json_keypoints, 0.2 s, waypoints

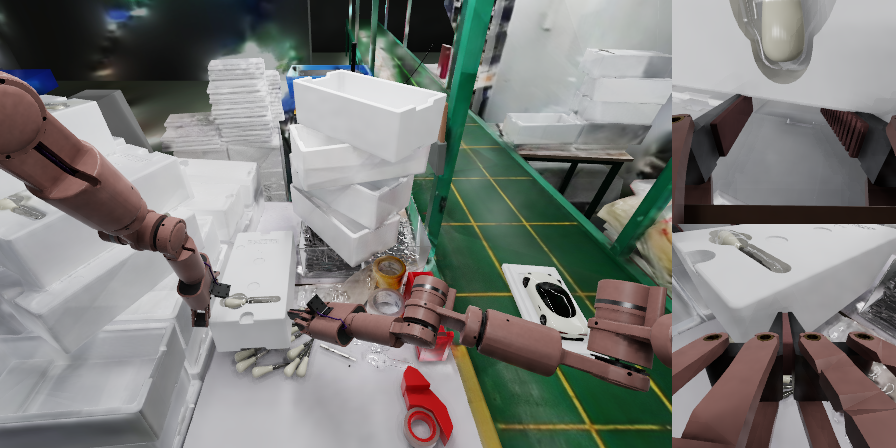R 511 94 143, 52 67 -53, 79 -61 0, 0. L 534 289 146, 34 15 -93, -94 1 -34, 61. Base. Camera 58 -2 752, 79 0 -61, 0 -100 0
{"right": {"points": [448.5, 13.5, 206.9, 502.6, 100.1, 143.1, 518.5, 88.0, 143.2]}, "left": {"points": [493.5, 271.1, 257.2, 495.8, 289.6, 131.9, 572.3, 288.6, 159.6]}, "base": [0.0, 0.0, 0.000]}

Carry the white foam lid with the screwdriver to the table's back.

{"right": {"points": [457.7, 15.3, 201.7, 513.8, 101.3, 138.8, 529.5, 88.9, 139.0]}, "left": {"points": [505.6, 271.9, 253.5, 507.7, 290.6, 128.4, 583.4, 289.5, 155.3]}, "base": [-0.2, -0.1, 0.000]}
